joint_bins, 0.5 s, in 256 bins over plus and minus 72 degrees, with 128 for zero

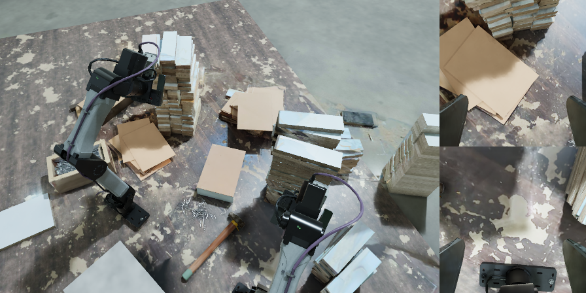R joints 10 63 85 -78 3 4, 208 -278 286, 55 4 -83, 9 -100 1, 86. L joints 1 80 117 -82 -15 -11, 279 353 392, 69 27 -67, 33 -94 -5, 87. Camera -178 -267 1103, 48 33 -81, 58 -82 1

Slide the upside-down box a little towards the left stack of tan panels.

186 135 109 152 160 168 172 135 131 115 172 113 140 252
